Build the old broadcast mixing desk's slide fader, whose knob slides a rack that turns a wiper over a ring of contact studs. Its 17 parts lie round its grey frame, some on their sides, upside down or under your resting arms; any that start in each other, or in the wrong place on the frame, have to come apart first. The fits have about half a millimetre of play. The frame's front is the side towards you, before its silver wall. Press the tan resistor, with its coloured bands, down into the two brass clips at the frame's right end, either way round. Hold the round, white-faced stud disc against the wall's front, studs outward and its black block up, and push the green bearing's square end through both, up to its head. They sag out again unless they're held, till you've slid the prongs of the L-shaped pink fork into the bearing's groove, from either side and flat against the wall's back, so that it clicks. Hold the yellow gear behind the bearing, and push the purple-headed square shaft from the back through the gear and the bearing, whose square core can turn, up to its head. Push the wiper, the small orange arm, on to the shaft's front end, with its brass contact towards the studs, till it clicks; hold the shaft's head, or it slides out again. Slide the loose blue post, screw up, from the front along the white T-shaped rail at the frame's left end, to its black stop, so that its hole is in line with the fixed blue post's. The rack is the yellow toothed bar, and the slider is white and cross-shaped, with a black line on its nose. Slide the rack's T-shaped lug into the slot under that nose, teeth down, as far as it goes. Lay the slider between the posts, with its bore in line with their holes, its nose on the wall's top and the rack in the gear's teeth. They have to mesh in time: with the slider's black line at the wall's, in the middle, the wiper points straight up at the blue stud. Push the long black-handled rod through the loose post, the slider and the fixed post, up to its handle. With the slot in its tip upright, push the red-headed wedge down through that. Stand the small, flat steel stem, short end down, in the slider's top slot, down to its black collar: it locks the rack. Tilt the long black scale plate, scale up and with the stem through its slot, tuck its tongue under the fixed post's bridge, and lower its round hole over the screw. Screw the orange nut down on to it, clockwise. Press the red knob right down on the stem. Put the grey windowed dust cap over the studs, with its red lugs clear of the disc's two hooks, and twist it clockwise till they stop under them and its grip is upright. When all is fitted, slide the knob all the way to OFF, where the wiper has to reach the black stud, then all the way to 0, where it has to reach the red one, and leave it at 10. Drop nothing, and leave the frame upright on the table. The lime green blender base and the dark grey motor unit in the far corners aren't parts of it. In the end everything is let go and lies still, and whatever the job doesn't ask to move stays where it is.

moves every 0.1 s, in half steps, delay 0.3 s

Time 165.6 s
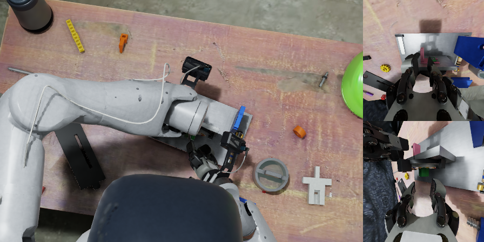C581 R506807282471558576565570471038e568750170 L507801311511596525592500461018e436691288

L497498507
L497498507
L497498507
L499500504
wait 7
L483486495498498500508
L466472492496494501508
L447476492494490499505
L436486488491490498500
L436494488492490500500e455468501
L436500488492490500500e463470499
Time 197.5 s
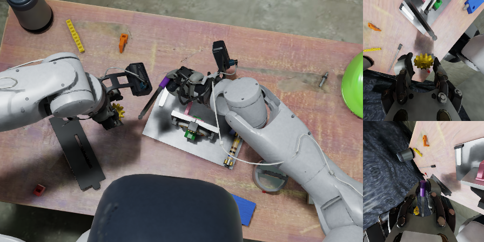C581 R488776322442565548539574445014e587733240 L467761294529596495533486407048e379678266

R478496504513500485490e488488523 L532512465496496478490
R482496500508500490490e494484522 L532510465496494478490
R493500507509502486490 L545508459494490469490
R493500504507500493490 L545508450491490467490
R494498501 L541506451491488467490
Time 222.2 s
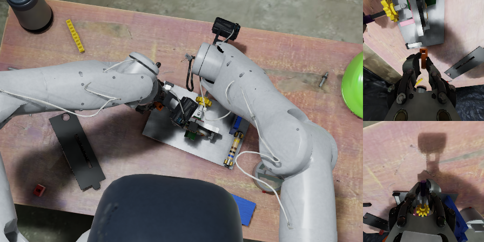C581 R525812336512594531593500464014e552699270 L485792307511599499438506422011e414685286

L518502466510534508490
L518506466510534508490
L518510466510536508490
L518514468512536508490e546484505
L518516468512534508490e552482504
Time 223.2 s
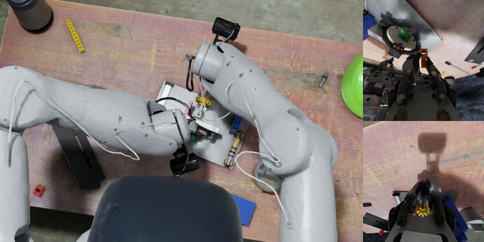C581 R525812336512594531593500464014e552699270 L492796292501598519403506476011e432681288

L517520464513534504490e554498493
L516516468515534505490
L515516471517534505490
L515520464517534503490
L513522465515530501490
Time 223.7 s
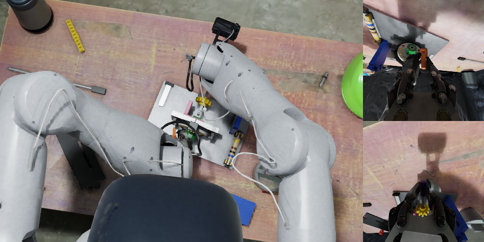C581 R525812336512594531593500464014e551698270 L496800286504595531400503504011e441682287

L509516474508518500490
L509516482506516501490
L513516485508518498490
L511516486508516498490
L506510491504510501490
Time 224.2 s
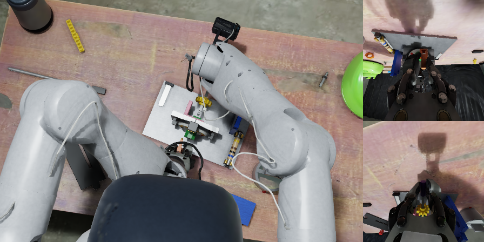C581 R525812336512594531593500464014e551698270 L500804280513590543405499530011e450686285

L504508499
L505506507
L506506509
L506506509
L505506507
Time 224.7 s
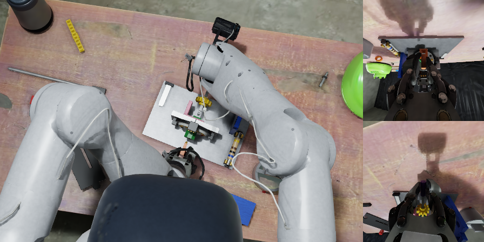C581 R525812336512594531593500464014e551698270 L501806279516588545407498538011e454688284

L503504504
hold
L502502498
L502502498
L502502498
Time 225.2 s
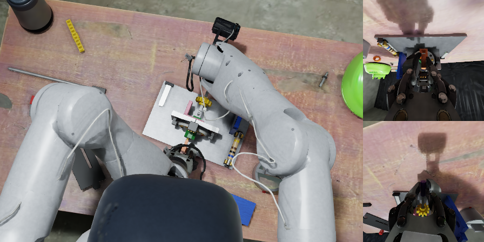C581 R525812336512594531593500464014e550698270 L502807281516588545407497538011e454688284

L502502498
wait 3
R498500498
R497500496498500498490
R497500495
hold
R501500496
R499500494
R499500494
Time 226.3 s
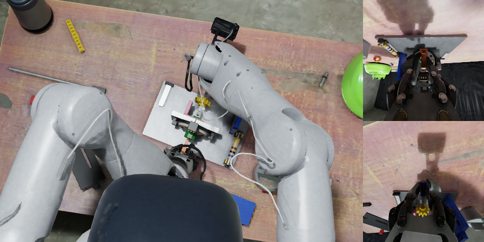C581 R525812335513594530593499464014e550698270 L502807281516588545407498538011e454688284

R499500494
R500500492
R500500492
R498500492
R499500494
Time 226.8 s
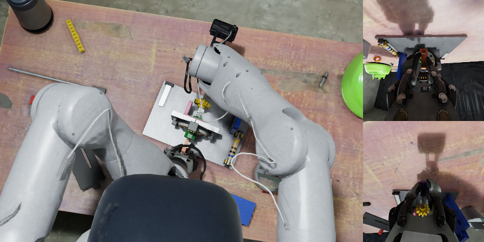C581 R524812334513594530593499464014e550697270 L502807281516588545407498538011e454688284

R498500492
R498500492
R499500496
hold
hold
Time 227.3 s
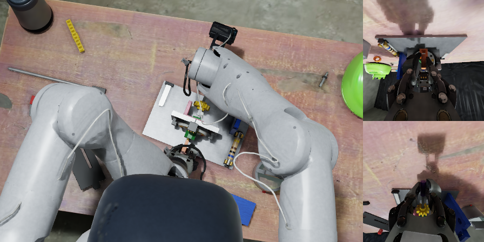C581 R524812332513594530593499464014e551696270 L502807281516588545407498538011e454688284

hold
R495500485
R490500471
R484500462
R484500462
R484500462
R484500462
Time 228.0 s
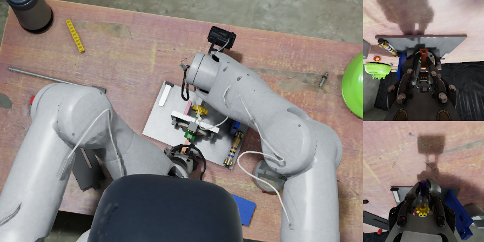C581 R522812328513594530593499464014e553695271 L502807281516588545407498538011e454688284

R491500477
R492500481
R492500481e492484502
R491500477e490482502
R493498485
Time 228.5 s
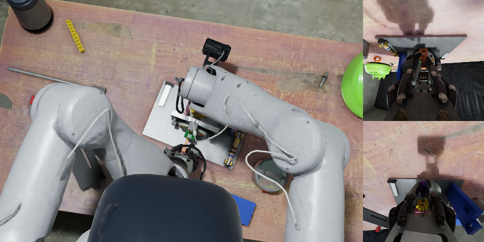C581 R520812321513594530593499464014e555693271 L502807281516588545407498538011e454688284

R493500487
R493500487
R493500485
R495500487
R495500487e488486500
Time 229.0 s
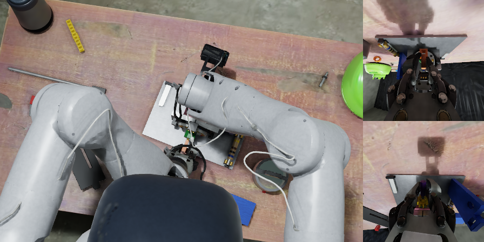C581 R518812317513594530593499464014e554690271 L502807281516588545407498538011e454688284

R496500493e486488501
hold
R497502496
R499502496
R499502496
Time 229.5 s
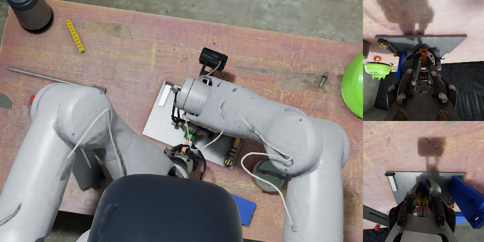C581 R517812315513594530593499463014e553689271 L502807281516588545407498538011e454688284

R499502496
R499502496
R499502496
R499502496
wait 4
L503500504
L503498505502500500490
L503498505
hold
L501500504
L501500506
L502498508
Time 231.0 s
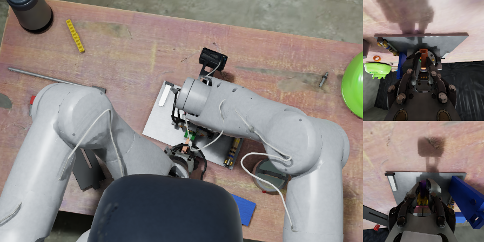C581 R517812315513594530593499464014e553689271 L503807282516588545407498538011e454688284

L502498510
L502498510
L502498508503500504490
L501498506
L503498504
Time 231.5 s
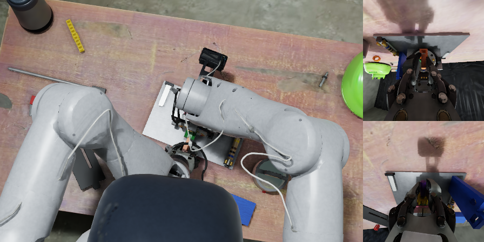C581 R517812315513594530593499464014e553689271 L503807283516588545407498538011e454688284

L503498504
hold
L501500504499500496490
hold
L499500504499500496490
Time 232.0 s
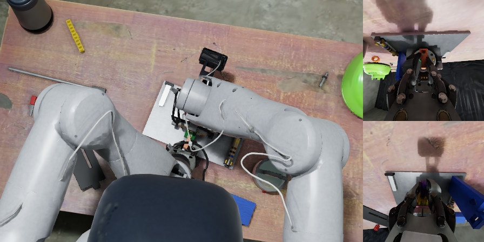C581 R517812315513594530593499464014e553689271 L503807283515588546408496538011e455688284

L499500504497500496490e483502505
L497498505
L499498506502498500490
L499498504503498504490
L500498502503500505490
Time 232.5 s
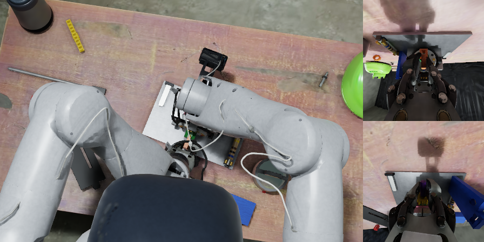C581 R517812315513594530593499464014e553689271 L504807283518588544408499538011e453688284

L500498502503500505490
L500498502
L503500504
hold
L500500502500500498490
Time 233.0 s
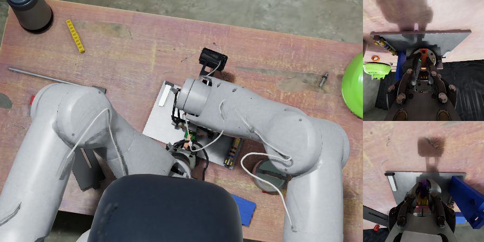C581 R517812315513594530593499464014e553689271 L504807284515588546408496538011e454688284

hold
L500500502
L501500504
L499500504
hold
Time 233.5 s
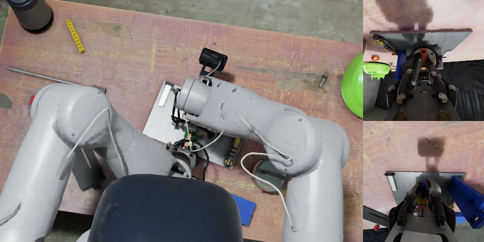C581 R517812315513594530593499464014e553689271 L504807284516587546408497538011e454688284

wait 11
R497500496 L501498506
R496500493 L502500510498500498490
R496500493 L502500512
R496502493 L505498515
R496502493 L505498515
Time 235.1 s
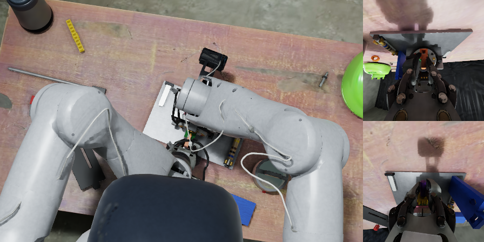C581 R517812315513594531593499464014e553689271 L504807285516588545408497538011e454688284

R496502493e488492500 L502498512
R496502493e486490501 L502500510
R495502495 L504500511
R495502493 L502500510
R496502493 L502500510
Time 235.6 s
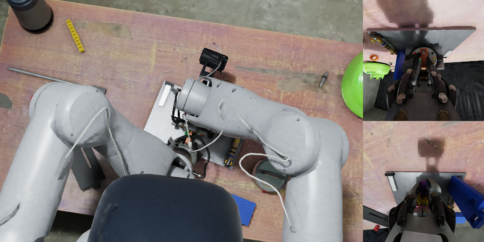C581 R517812315513594531593499463014e552688271 L505807287516588544408498538011e453687284

R496502493 L502498510
R496502493 L502498508
R496502493 L502500508
R496502493 L502498508
R496502493 L502498508
R496504493 L502498508
R496504493 L502498508
R496502493 L502498508
R496502493 L502498508
R496504493 L502498508
R496504493 L502498508
R497502496 L501500506
R500500498 L500500502
R500500498500500500514 L500500502500500500514
R498500498500500500508 L500500502500500500508
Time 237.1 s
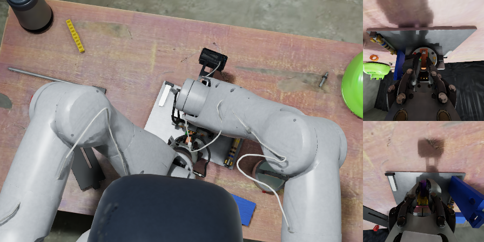C581 R517811315514594531593499464014e551687271 L505807287516588544408498538011e453687284

R500500500500500500505 L500500502500500500505
R505494515 L500498502
R505494517
R505494517
R505480513 L497486496
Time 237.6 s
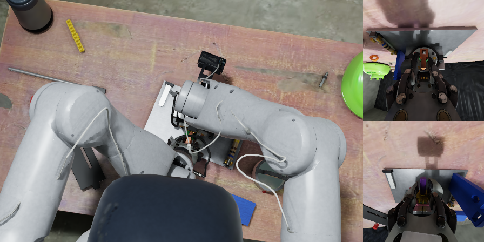C581 R516812312513595529593498464022e551687271 L505808287516588544408498538019e453687284

R502466510 L494474489
R502454510 L493466485
R502450510 L493462483
R502458512 L495468487
R503466516506500499500 L496476491
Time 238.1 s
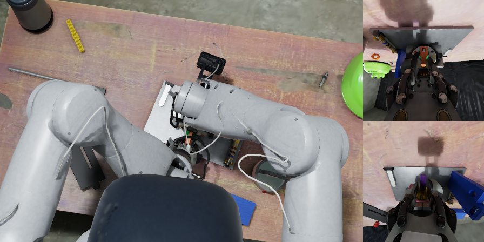C581 R516808311513595528593498464022e552684271 L504804285516588544408498538019e452685285

R505478517 L497488496
R506486519e496486499 L500494500e507488496
R505490517e494490499 Le509490496
R505492517
R505492517
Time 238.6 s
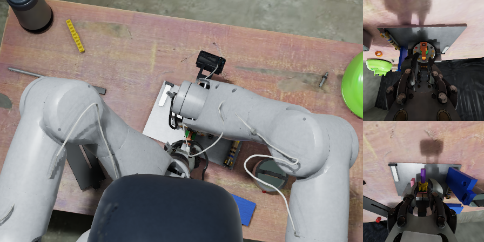C581 R516803310513595529593498464022e553679271 L503799282516588544408498538019e451681285

R505492517
R505492517
R505492517
R505492517
R505494515
R504496509
R501498506
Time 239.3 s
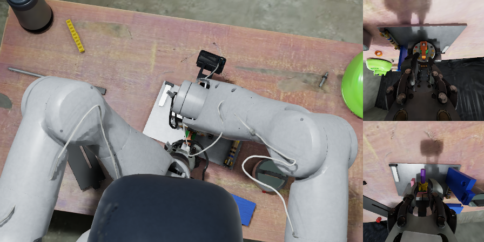C581 R516802311513595530593498464022e552678270 L503799283516588544408498538019e452680285

R501498504
R501498504
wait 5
R504486491500494500540 L482502503501500496500
R510474478498488500540 L466502505503500493500
R513458463496480499540 L445502509502498491500
R518450458495476497535 L438502508502498489500
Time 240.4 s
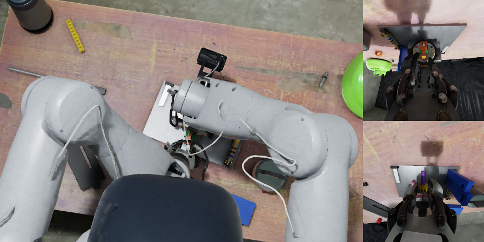C581 R516801311513594531594498466035e553676270 L503799282518588544408499539019e450680285

R514460469496482499523 L449502508503498493500
R517464464496480499510 L454502505503498493500
R521460451495472497500 L453500507502500489500
R517470460495478497500 L458502504501500494500
R518488458496476499500 L469500506504498497500
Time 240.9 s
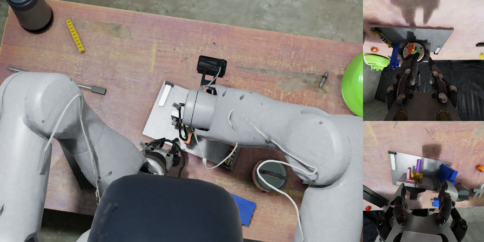C581 R520791302508595529599496484088e557665267 L491799284525585547408507538019e441680287

R521498443493468497500 L476500505503498495500
R527508429491466496500 L484502501
R525512432493464497500 L494502499
R529520429491466496500e516498497
R527524429491466496500e514504499
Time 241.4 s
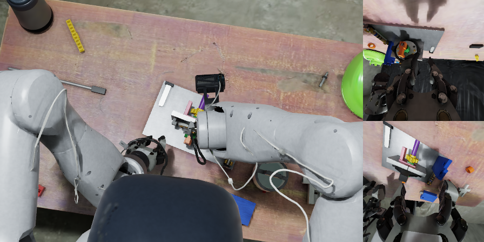C581 R524787291503596527599494509088e560657264 L483799285528583548408510537019e436679288

R523530430491466498500
R525534430491466498500
R517524454493480497500
R517526454493480495500
R517532444493468497500
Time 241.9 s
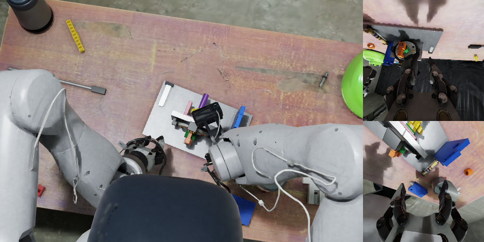C581 R532793274497598521590493544088e561656263 L483799285528583548408510537019e435679288

R517524450493478497500e498518509
R517524452493480497500e500520508
R517532444493472497500
R517524450493480497500
R517524450493478497500
